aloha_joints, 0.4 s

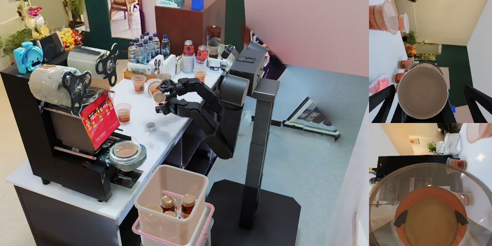R joints -18 -8 25 -115 -92 -45 27, 428 96 209, 58 81 -1, -2 0 -100, 64. L joints 5 9 3 137 77 51 -37, 402 128 219, 92 -40 1, -1 2 100, 97. Camera -297 1525 1118, 31 -76 -56, -93 -38 0
[0.092, 0.157, 0.061, 2.396, 1.339, 0.891, -0.645, 0.97, -0.318, -0.131, 0.429, -2.003, -1.612, -0.792, 0.471, 0.64]

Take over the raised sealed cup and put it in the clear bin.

[0.086, 0.148, 0.061, 2.391, 1.340, 0.881, -0.646, 0.98, -0.319, -0.128, 0.431, -2.009, -1.604, -0.781, 0.472, 0.23]
